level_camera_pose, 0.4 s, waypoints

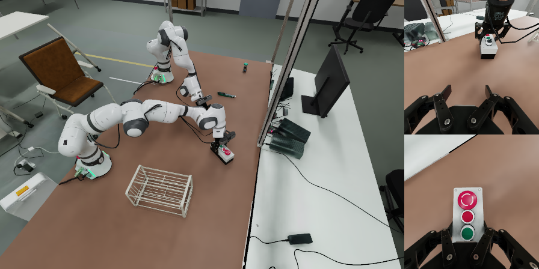R 148 1082 761, 15 97 -21, -80 0 -60, 72. L 67 1056 1019, 44 70 -57, -80 0 -60, 88. Camera 1130, 1 77 64, 100 -1 0
R537771440515597479420500440072 L517764505544570443420500440088

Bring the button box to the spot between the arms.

R537771440514597480420499439088
